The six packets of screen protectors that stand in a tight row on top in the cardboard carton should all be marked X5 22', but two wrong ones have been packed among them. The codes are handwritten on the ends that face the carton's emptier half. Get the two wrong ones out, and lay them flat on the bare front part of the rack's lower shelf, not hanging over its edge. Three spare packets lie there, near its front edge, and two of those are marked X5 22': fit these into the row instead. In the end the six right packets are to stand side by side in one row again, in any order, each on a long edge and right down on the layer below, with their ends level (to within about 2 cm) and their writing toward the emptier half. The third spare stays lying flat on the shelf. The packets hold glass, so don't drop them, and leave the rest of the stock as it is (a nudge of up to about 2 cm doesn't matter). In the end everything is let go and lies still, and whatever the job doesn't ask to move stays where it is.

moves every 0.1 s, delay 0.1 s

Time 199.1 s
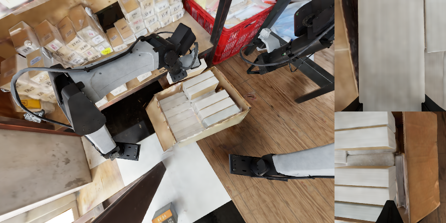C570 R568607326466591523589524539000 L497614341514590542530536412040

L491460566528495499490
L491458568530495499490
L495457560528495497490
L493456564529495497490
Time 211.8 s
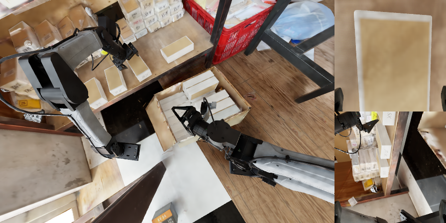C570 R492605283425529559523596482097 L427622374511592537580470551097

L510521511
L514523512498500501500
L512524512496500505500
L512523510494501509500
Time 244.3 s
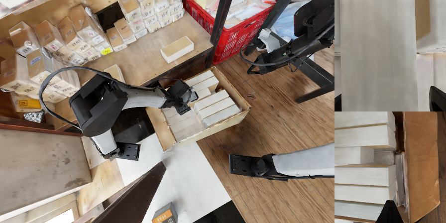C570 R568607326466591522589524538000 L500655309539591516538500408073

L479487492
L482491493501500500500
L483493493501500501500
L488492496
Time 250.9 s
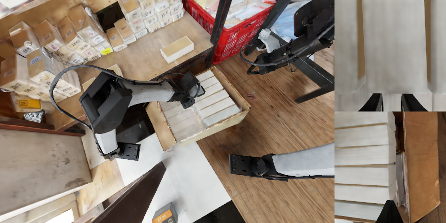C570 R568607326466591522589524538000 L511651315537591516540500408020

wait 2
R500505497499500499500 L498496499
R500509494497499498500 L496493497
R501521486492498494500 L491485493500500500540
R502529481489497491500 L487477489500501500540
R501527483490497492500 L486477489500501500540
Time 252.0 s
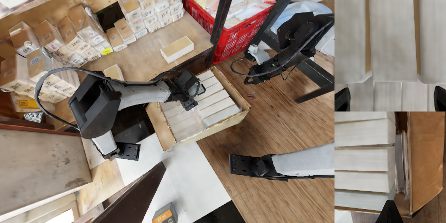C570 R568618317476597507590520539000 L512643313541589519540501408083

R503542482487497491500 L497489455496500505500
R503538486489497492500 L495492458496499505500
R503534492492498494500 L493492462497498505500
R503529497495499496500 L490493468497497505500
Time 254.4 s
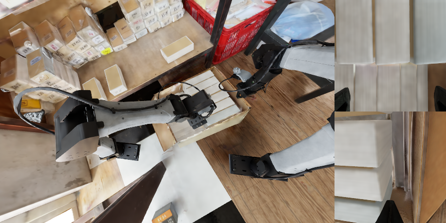C570 R568638312484598494590517540000 L516637290537592516540500408083

hold
L502499501
L502499501
L502499501
L502499500
L502499500
L502499500
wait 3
R500502502
R500504503501500500500
R500510504
R501517504
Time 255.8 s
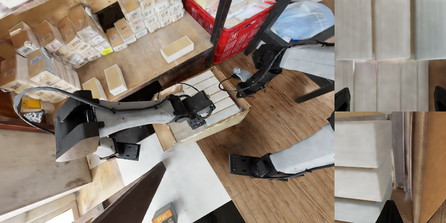C570 R568638312484599494590517540000 L516637290536592516540500408083

R501523502
R501526499
R498524497
R494522497501501500500
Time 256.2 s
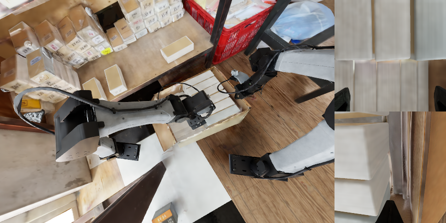C570 R568645312484598494590517539000 L516637290537592516540500408083

R487518493
R481516490500500500500
R475512487
R470507486
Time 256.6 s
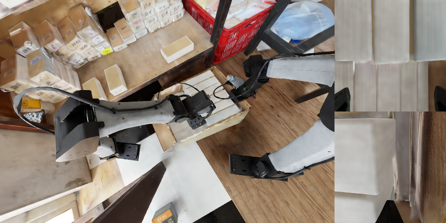C570 R564650310486599494590516540000 L516637290537592516540500408083

R468504484
R470499486
R475495491502502503500
R482492496503502503500
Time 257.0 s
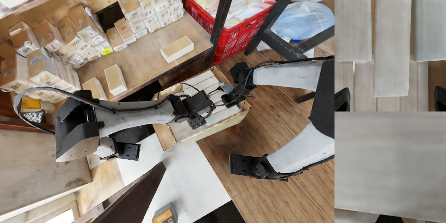C570 R555653304487599491590516541000 L516637290537592516540500408083

R484491498503502503500
R485491498503502503500
R485492497503502504500
R486491497502501504500
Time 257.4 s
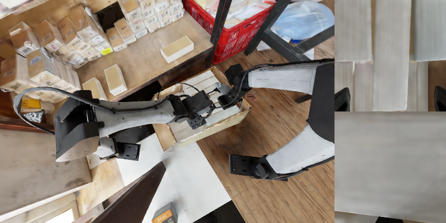C570 R552653303487599491590515540000 L516637290537591516540500408083

R486491498502501504500
R486491498502501504500
R487491498502501504500
R488491498502501504500
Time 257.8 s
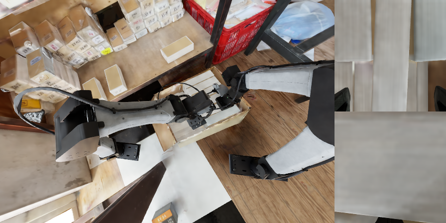C570 R549653302488599491591515540000 L516637290537591516540500408083

R490491499502500504500
R492491500503500504500
R493491501503500504500
R493492501503500504500
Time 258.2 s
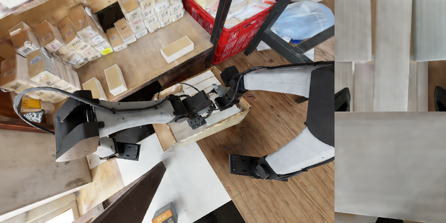C570 R549653302488599491591515540000 L516637290537591516540500408083

R493492501502500504500
R494493501502500504500
R495495500501500503500
R497498499
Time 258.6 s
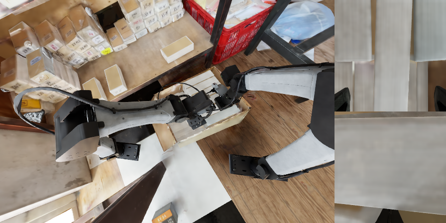C570 R548651302486599494590516540000 L516637290537591516540500408083

R498500499
hold
hold
hold
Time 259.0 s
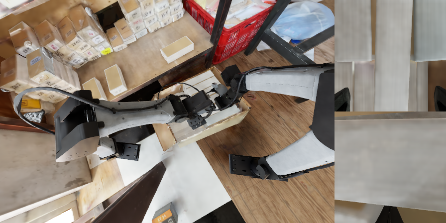C570 R547650302485599494590517540000 L516637290537591516540500408083

hold
R503494501 L502503501501500499500
R506488503 L504505502
R513475506 L504512502
R519464508500500500500 L501520501
R522461509 L500525501500500500500
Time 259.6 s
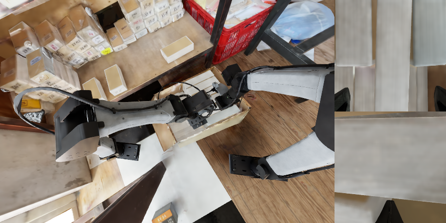C570 R548646303484598494590517539000 L519636291540590518540500408083

R526459507502500501500 L496533499
R529461501502499502500 L493539497499500504500
R532459498503499503500 L492541496499500505500
R524469499502498502500 L493534497499500504500
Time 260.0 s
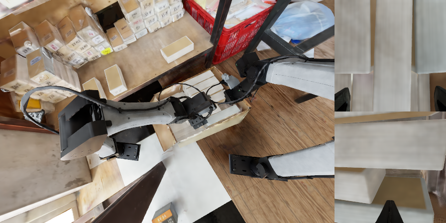C570 R556635305480598500591518537000 L519641291542589518540500408083

R523469500504498503500 L492531498499500504500
R525468499505498504500 L491530497499500505500
R530463498507499506500 L490532497498500505500
R527467499507499505500 L488532496498500506500
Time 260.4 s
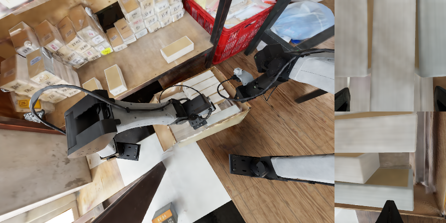C570 R564626305476597506591520536000 L520645291542589518540500408083

R524467499507498505500 L488529496498500506500
R522469499506497505500 L489524495498500506500
R522469500507498505500 L489522496498500505500
R521471501507498504500 L489522496498500505500
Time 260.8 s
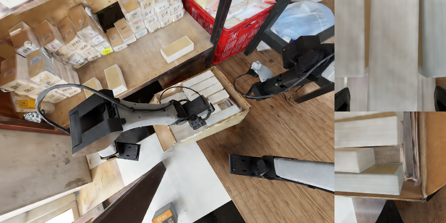C570 R571618304471595514591522536000 L519647291541589518540500408083

R516475500505498503500 L489523496498500506500
R513478500504497503500 L489523495498500506500
R511481500504498502500 L489520495498500505500
R510483500504498502500 L491514497499500504500
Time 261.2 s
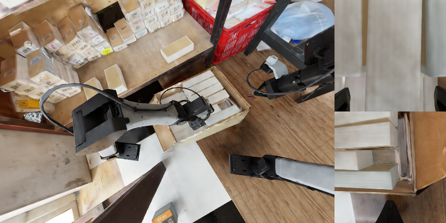C570 R575613304468593518590524537000 L518649291540590517540500408083

R509483500503498501500 L492512498499500503500
R510484501503498501500 L494510498499500503500
R510484501503499501500 L495507499
R510485501503499501500 L498504499
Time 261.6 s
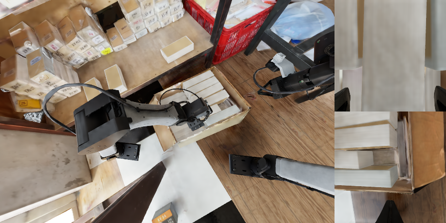C570 R577611304466592520589524538000 L517652290538591516540500408083

R508487501503499501500 L498501500
R506488501
R505490501 L499501500500500501460
R505490501 L499500500500500500460
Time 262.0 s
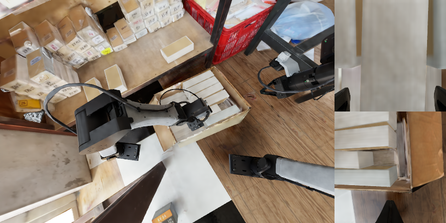C570 R577610304465591522589525538000 L517652290537591516540500408065

R505491501 L499500500500500500460
R505491501 L499500500500500500469
R504493502 L500500499500500500473
R502496501 L500500499500500500474
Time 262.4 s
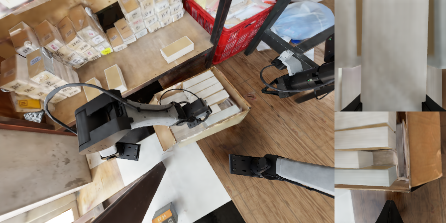C570 R578608304465591523589524539000 L517652290537591517540500408041

R501498500 L499500500500500500475
hold
hold
hold
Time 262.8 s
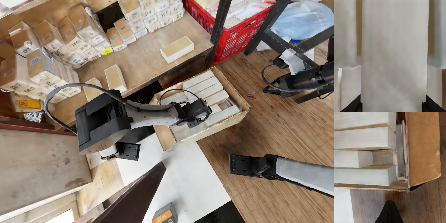C570 R579607304465591522589524539000 L517652290537591517540500408041

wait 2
L500494499
L499489499
L499473499501500498490
L499458500501500497490
L499441500502500496490
L504425502503500494490
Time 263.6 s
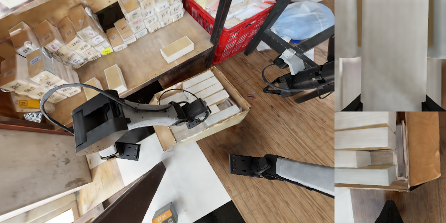C570 R579607304465591522589524539000 L513650288533593515540500408041

L513431505505500490490
L520417509505500488490
L526427513506500487490
L527435513506500487490
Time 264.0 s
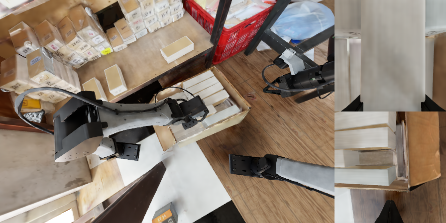C570 R579607304465591523589524539000 L509641287529595513540500408040

L526423511506500487490
L522431510506500488490
L520413511506500489490
L520421512507500487490
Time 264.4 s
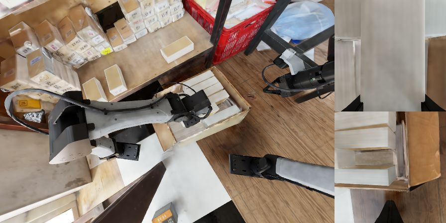C570 R579607304465591523589524539000 L510633287528595513540501408040

L519432511506500487490
L515423511506500489490
L501423520509500493490
L504427520510500492490
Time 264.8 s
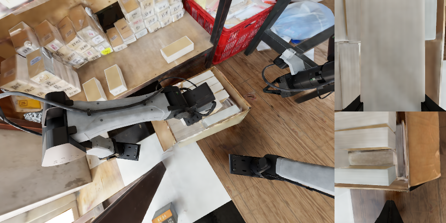C570 R579607304465591523589524539000 L511623288526596512540501408040

L492430530514500492490
L481440537517500495490
L474443544520499496490
L473445548522499496490
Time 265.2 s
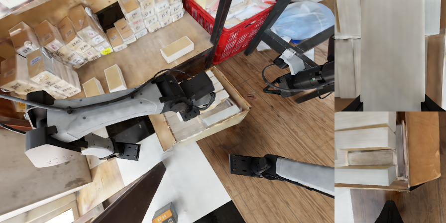C570 R579607304465591523589524539000 L505616294524596517539506408040

L480451539520500495490
L478457537520501496490
L475460537520501497490
L472459542522501498490
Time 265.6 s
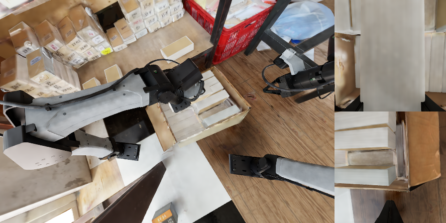C570 R579607304465591523589524539000 L496613302520595525538516409040

L480456541521500495490
L482453544523500495490
L482453545524501494490
L478453548526500495490
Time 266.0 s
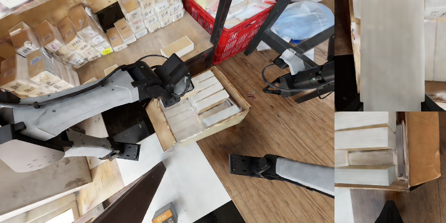C570 R579607304465591523589524539000 L486613309515593532536525410040

L482454544525500495490
L482452546526500496490
L482451547526500496490
L477450551528500496490
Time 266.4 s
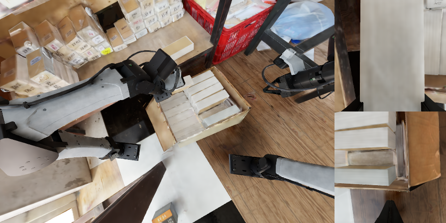C570 R579607304465591523589524539000 L478612317511591540533535412040

L481450547526499495490
L480449548527499496490
L480448549528500497490
L476447552530499497490
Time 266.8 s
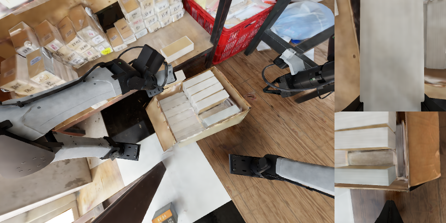C570 R579607304465591523589524539000 L469612325508588548531543415040

L480446548529499497490
L479445549530499497490
L479444551531499497490
L485444545529499496490
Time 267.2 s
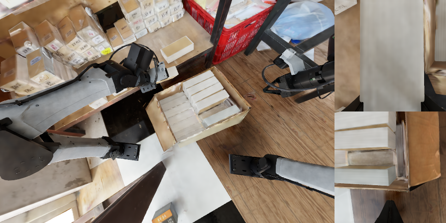C570 R579607304465591523589524539000 L460612333505583555527552419040

L482443548530498497490
L489441543529499496490
L483444547531499496490
L477447550532498497490
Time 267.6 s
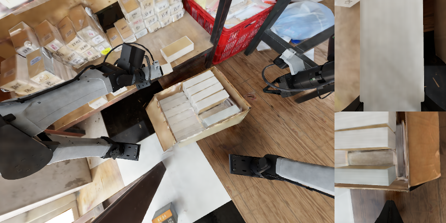C570 R579607304465591523589524539000 L453613339503579561524558423040

L472449554534498498490
L482444548532499497490
L492440542530498496490
L496440537527497496490
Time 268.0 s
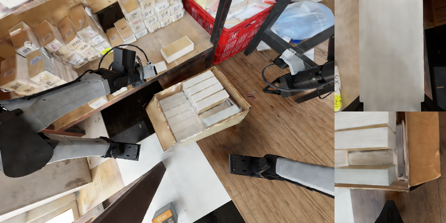C570 R579607304465591523589524539000 L445615345501574567522565428040

L490447542529498497490
L479456548531498499490
L472462552532497499490
L478472550530498499490
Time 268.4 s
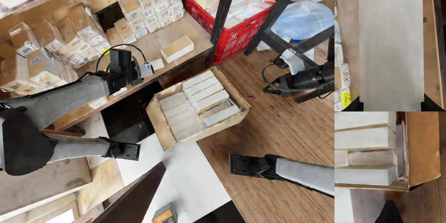C570 R579607304465591523589524539000 L439617350498569573521571433040

L489476548529500498490
L498472539526501497490
L500479532522501498490
L500485526518501498490
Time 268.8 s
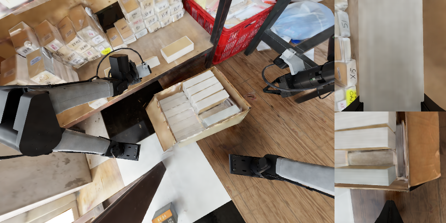C570 R579607304465591523589524539000 L436621357498559581522579443040

L499490524515500498490
L499489520513500499490
L498492516510500500490
L497494514509500500490
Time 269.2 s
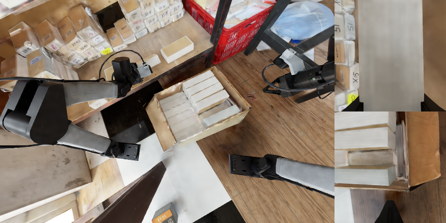C570 R579607304465591523589524539000 L437624361499554584524582448040

L497495513508500501490
L496497511507500501490
L496498509505500501490
L495499508504500502490
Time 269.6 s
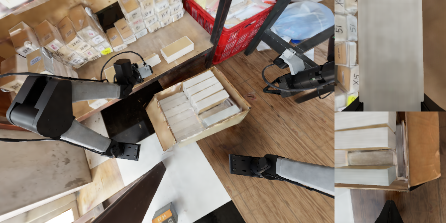C570 R579607304465591523589524539000 L437626362500550587525584451040

L495499507503500502490
L495501507503500502490
L495503506
L495502506
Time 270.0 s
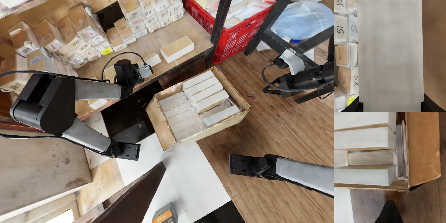C570 R579607304465591523589524539000 L437626363500548588524585453040

L494502504
L494501503
L494501503
L493501503
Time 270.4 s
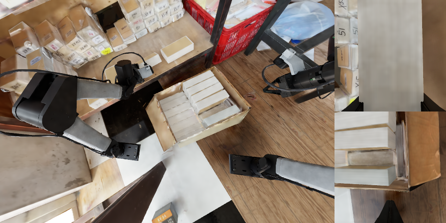C570 R579607304465591523589524539000 L437626364501548588524585454040

L493501503
L494501503
L495501502
L495501502
L495501502
